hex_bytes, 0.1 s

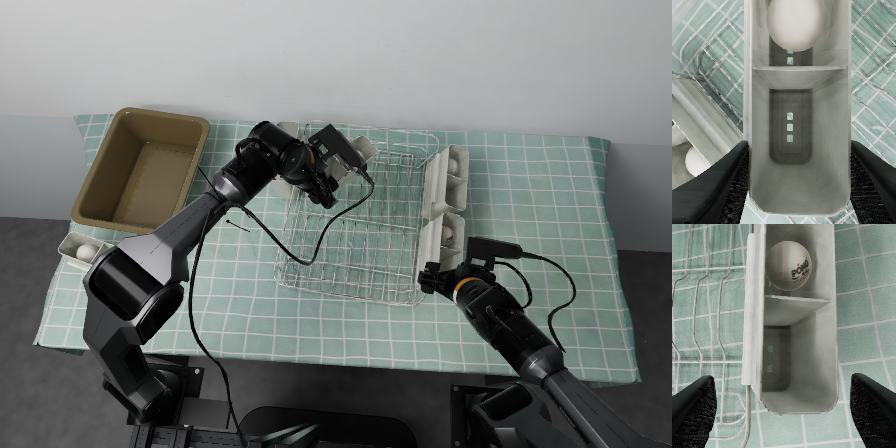R 205 776 234, -4 87 49, 98 13 -14, 73. L -34 719 407, 25 90 35, 61 13 -78, 52. Camera 908, 0 92 40, 100 0 0

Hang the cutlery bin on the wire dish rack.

8217DC77D8027FA7D24397D28427B37E080D88CA3F
